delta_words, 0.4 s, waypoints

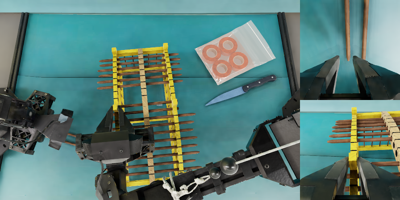R -78 504 132, -11 31 94, 99 5 10, 9. L -286 652 123, 5 100 0, -27 1 -96, 16. Camera 694, -1 96 29, 100 1 0

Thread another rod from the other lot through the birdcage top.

R down 13 tipright 2 close 9 L left 7 down 17 away 1 tipleft 1 open 1
